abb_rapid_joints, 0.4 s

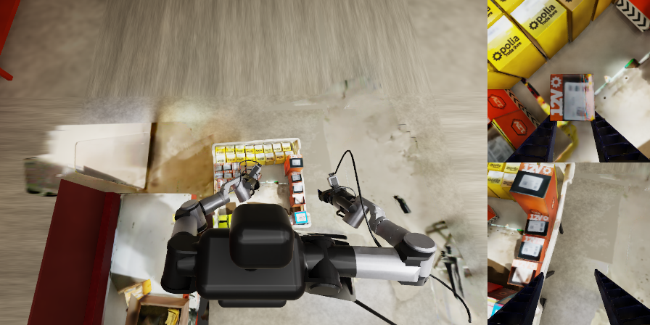R joints 18 -99 21 -121 -37 14 -45, 304 -393 249, 55 17 -82, 31 -95 0, 69. L joints -41 15 -60 -69 19 49 60, 394 -31 78, 41 -29 -87, -59 -81 -1, 44. Camera 71 9 1450, 30 1 -95, 0 -100 -1
T_ROB_R: MoveAbsJ [18.3,-99.3,21.5,-120.5,-37.0,13.7,-44.9], vmax, fine, tool0;
T_ROB_R: g_MoveTo 69.2;
T_ROB_L: MoveAbsJ [-40.9,14.6,-59.6,-69.3,19.0,49.4,59.6], vmax, fine, tool0;
T_ROB_L: g_MoveTo 44.4;

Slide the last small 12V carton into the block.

T_ROB_R: g_MoveTo 70.0;
T_ROB_L: MoveAbsJ [-31.0,9.6,-58.4,-77.6,-2.5,65.3,29.0], vmax, fine, tool0;
T_ROB_L: g_MoveTo 33.3;
